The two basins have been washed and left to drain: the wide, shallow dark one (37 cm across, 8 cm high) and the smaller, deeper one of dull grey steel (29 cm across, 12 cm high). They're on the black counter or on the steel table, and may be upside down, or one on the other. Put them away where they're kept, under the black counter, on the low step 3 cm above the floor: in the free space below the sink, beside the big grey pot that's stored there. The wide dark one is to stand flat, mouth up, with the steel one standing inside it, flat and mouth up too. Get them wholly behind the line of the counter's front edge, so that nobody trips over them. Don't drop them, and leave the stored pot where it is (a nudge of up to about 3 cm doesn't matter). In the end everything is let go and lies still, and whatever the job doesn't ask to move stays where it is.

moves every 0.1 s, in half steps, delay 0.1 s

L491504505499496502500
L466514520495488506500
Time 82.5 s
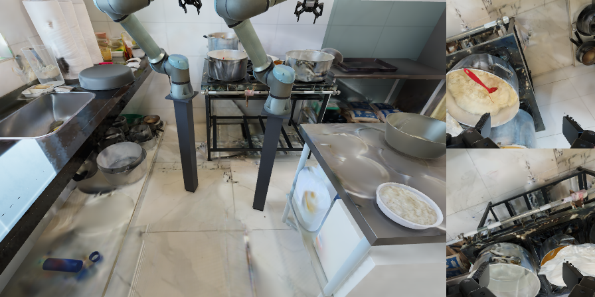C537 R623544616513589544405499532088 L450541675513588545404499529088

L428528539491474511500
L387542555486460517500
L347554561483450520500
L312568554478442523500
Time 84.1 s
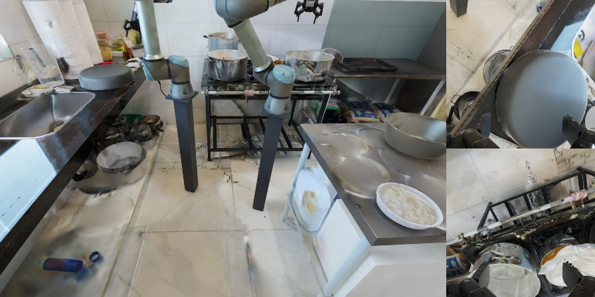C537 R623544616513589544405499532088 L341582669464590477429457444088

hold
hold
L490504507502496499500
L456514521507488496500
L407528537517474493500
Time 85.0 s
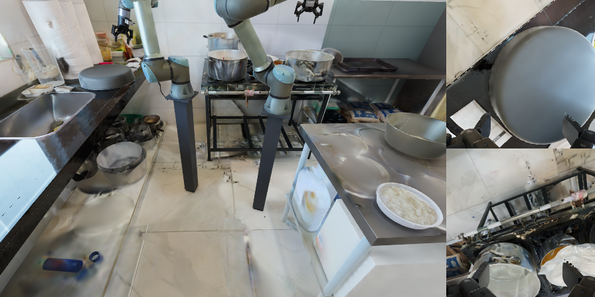C537 R623544616513589544405499532088 L305594677474596487448475419088

L227614456535450498500
L239616425534454501500
L273608407530460504500
L326588411524468504500
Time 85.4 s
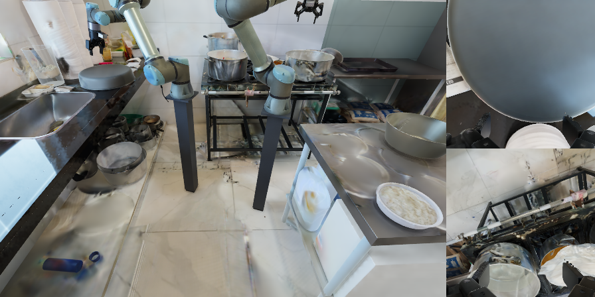C537 R623544616513589544405499532088 L257615666476597500475494403088

L392560435513480502500
L452526470504492501500
L488508493
hold
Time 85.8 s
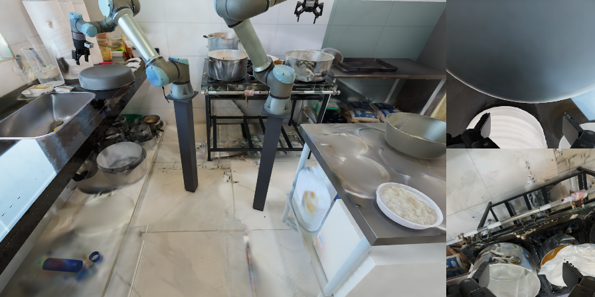C537 R623544616513589544405499532088 L244622658475597504483500401088

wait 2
L494508493500498500500
L490518486500496500500
L486524481500494500500
L484524482500492500500
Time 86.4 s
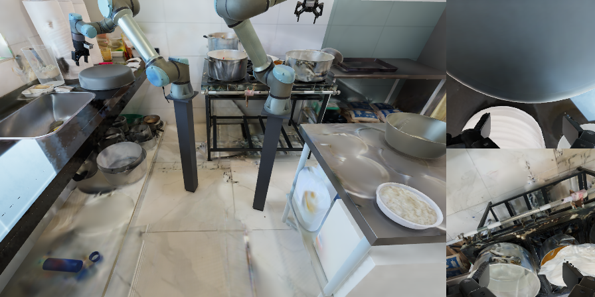C537 R623544616513589544405499532088 L242624656474597503485500401088

L486524481500492500500
L484524482500492500500
L486524481500494500500
L488528487
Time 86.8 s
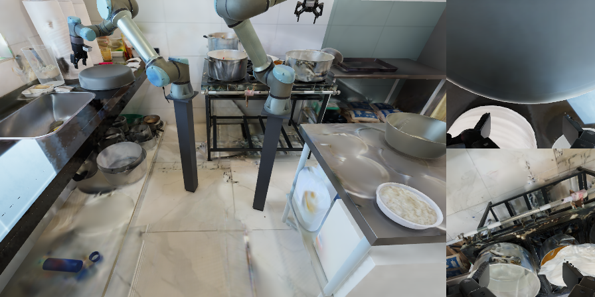C537 R623544616513589544405499532088 L240629653474597502490500401088

L490530495
L492532500
L490532501
L489532499
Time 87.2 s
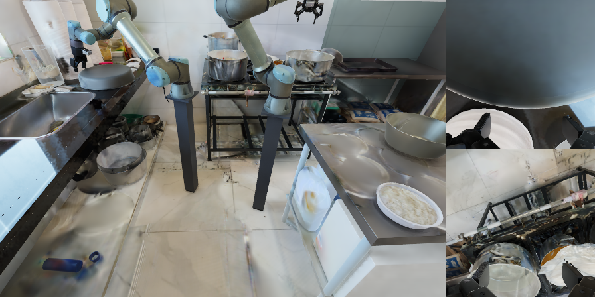C537 R623544616513589544405499532088 L238634652474597502490500400088

L491532498
L496520499
L510508499
L522500498
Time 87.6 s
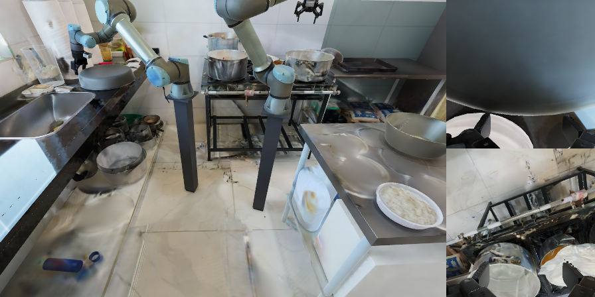C537 R623544616513589544405499532088 L237638652474597502490500400088

L532498497
L533494499
L532494497
L532494497
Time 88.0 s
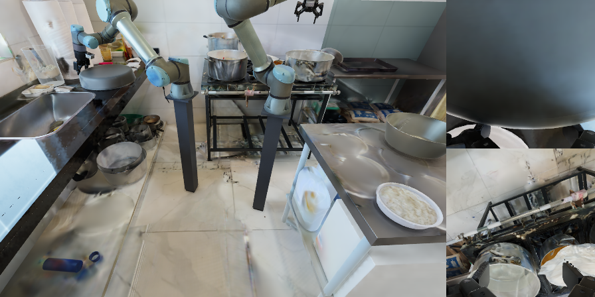C537 R623544616513589544405499532088 L243639652475597502490499400088

L532494497
L527496499
L527496499
L527494499
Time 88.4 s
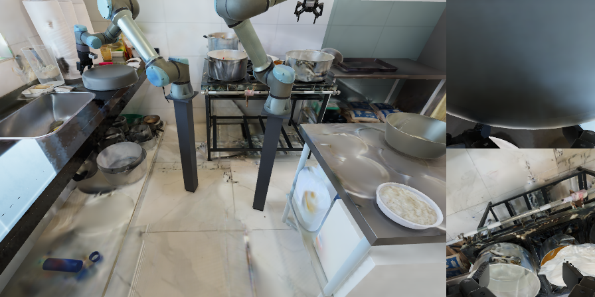C537 R623544616513589544405499532088 L248639651475597502490500400088

L533494499
L533494499
L533496499
L532496497
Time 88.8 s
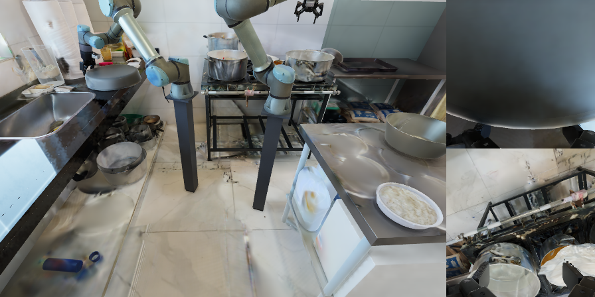C537 R623544616513589544405499532088 L254639651475597502490499400088

L532496497
L527494499
L527494499
L527496499
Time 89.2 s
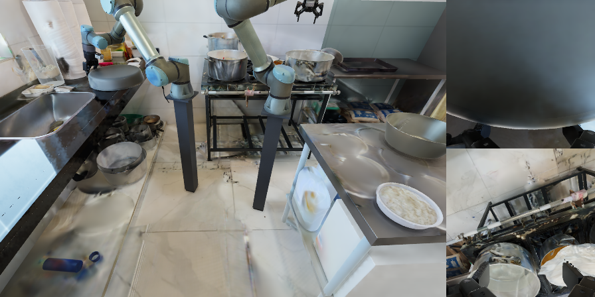C537 R623544616513589544405499532088 L259639650475597502490499400088

L532496497
L532496497
L532494497
L533496499
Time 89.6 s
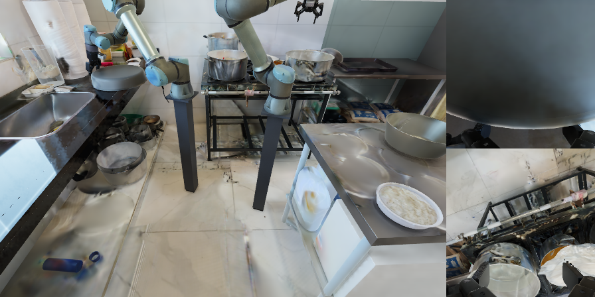C537 R623544616513589544405499532088 L265639649475597502490499400088

L533496499
L527496499
L514484498
L502472499
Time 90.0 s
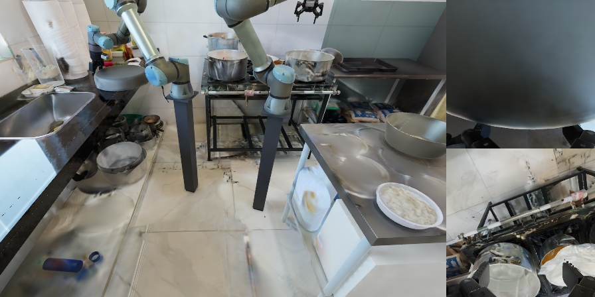C537 R623544616513589544405499532088 L270638649474597502490500400088

L498464501
L496462501
L498466501
L498466501501500502460
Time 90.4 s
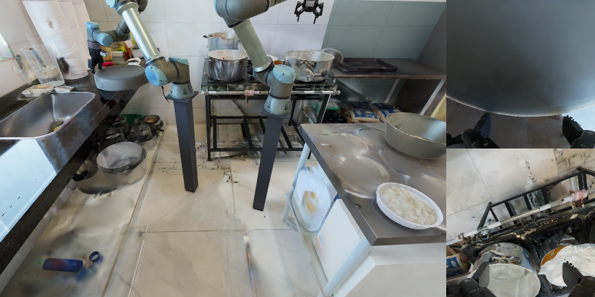C537 R623544616513589544405499532088 L270633649475597502490499400088

L498464501501500502460
L498462501500500500460
L498462501500500500476
L498462501502500499493
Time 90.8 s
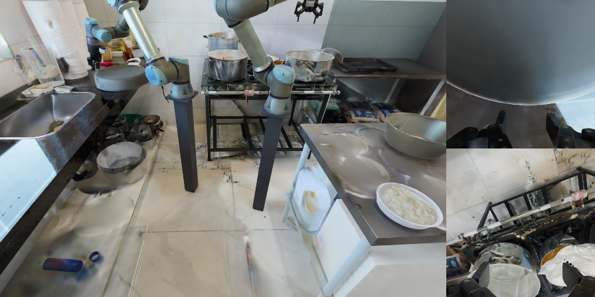C537 R623544616513589544405499532088 L269627649475597502490499400047

L500470500
L500482500
L500492500
L500494500
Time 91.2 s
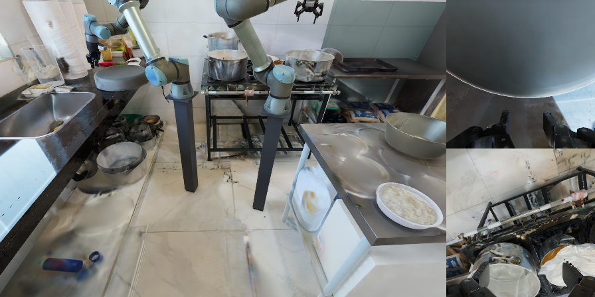C537 R623544616513589544405499532088 L269624649475597503490500400045

L500496500
L500496500
L500496500
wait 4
L498500501499500502500
L493504506495502506500
L486508517491504511500
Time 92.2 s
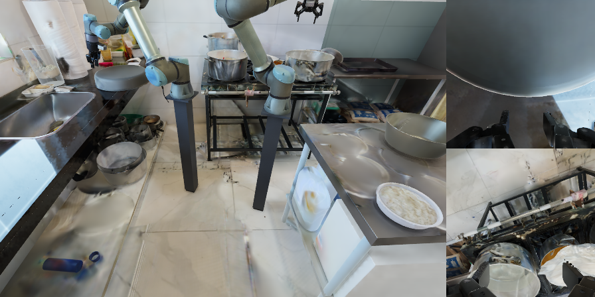C537 R623544616513589544405499532088 L269623649473596502490499400045

L479514527488506516500
L471518537483508521500
L468518547481510526500
L467516557477510529500
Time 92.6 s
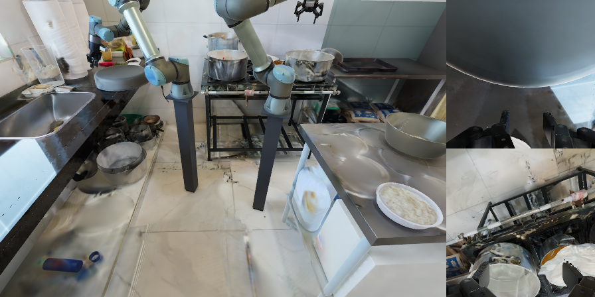C537 R623544616513589544405499532088 L264625655461592494486488402045

L467512568476512534500
L470506577474512539500
L479500585473512543500
L487492591474510547500
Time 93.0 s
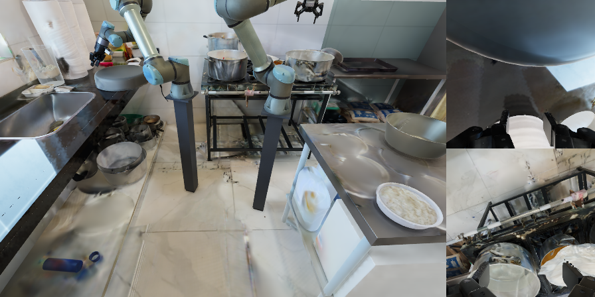C537 R623544616513589544405499532088 L259625669439578484485469406045

L500486596476508548500
L516478597477506550500
L535472598477504550500
L552466595478504552500
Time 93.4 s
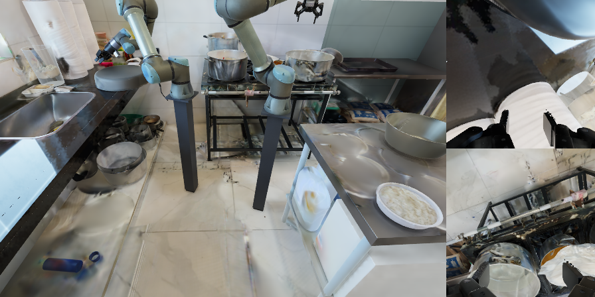C537 R623544616513589544405499532088 L261621686417552478494452413045

L570464590482502553500
L588462583484500553500
L605462574488496551500
L620464563489496549500
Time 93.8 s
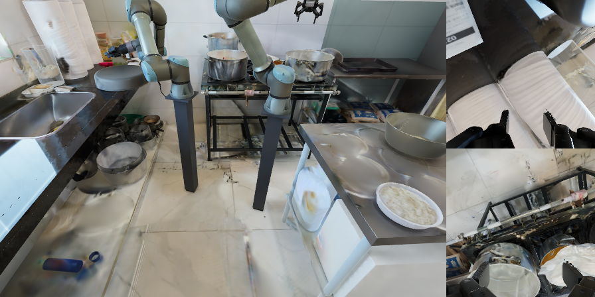C537 R623544616513589544405499532088 L276613702405519474512444418045

L631468550493494548500
L638474537494492545500
L640478524498490542500
L639486514498490538500
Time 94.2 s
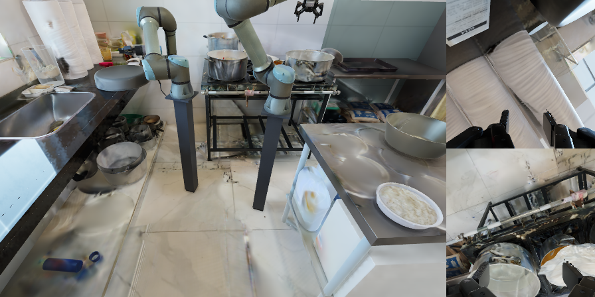C537 R623544616513589544405499532088 L300607709406489469532448421045

L637490504499490534500
L627496499500490529500
L614500492501492525500
L599504488502492522500
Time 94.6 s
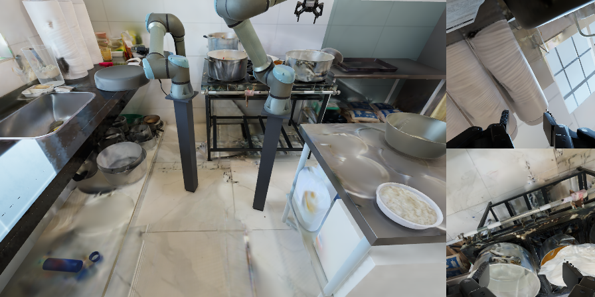C537 R623544616513589544405499532088 L324605709412471463546456423045

L582504487503494518500
L560506491503494512500
L536504494502498506500
L516506497
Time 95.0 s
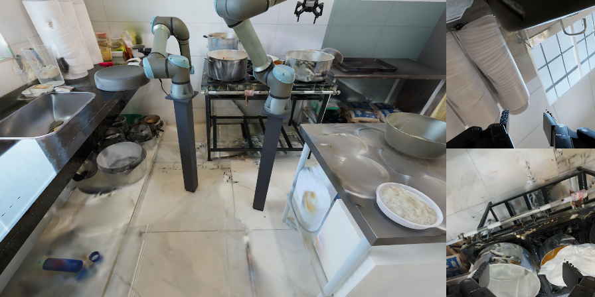C537 R623544616513589544405499532088 L336605708416465459553461424045

L506504498
hold
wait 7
L505514494488494501500
L520550476460484505500
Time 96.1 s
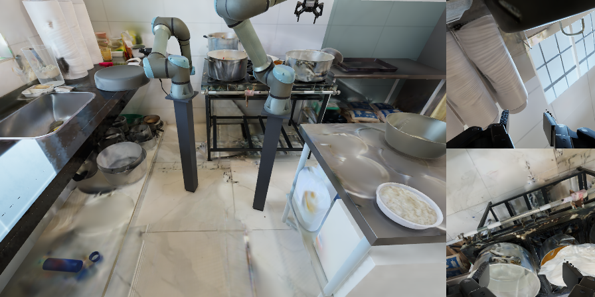C537 R623544616513589544405499532088 L337606707416464459553461425045

L541596453422468512500
L560632435391458519500
L578648430375450528500
L589652433373452535500
